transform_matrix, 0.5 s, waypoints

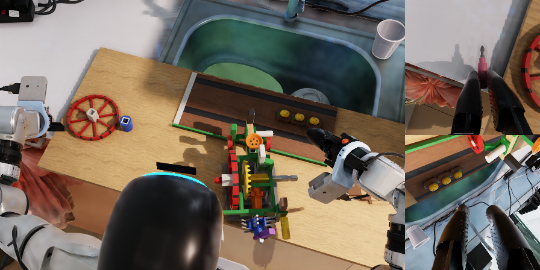R 319 -192 150, 66 49 -56, -7 79 61, 21. L 330 363 32, 51 18 -84, 20 -98 -8, 9. Camera -90 -50 860, 47 8 -88, 16 -99 0
right matrix: -0.745 -0.067 0.663 0.319 0.366 0.791 0.491 -0.192 -0.557 0.608 -0.565 0.150; gripper: 0.021
left matrix: 0.840 0.197 0.506 0.330 0.123 -0.977 0.175 0.363 0.529 -0.085 -0.844 0.032; gripper: 0.009

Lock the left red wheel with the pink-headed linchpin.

right matrix: -0.745 -0.068 0.663 0.319 0.366 0.790 0.492 -0.192 -0.557 0.609 -0.564 0.150; gripper: 0.020
left matrix: 0.395 -0.154 0.906 0.338 -0.438 -0.898 0.039 0.292 0.808 -0.412 -0.422 0.076; gripper: 0.000
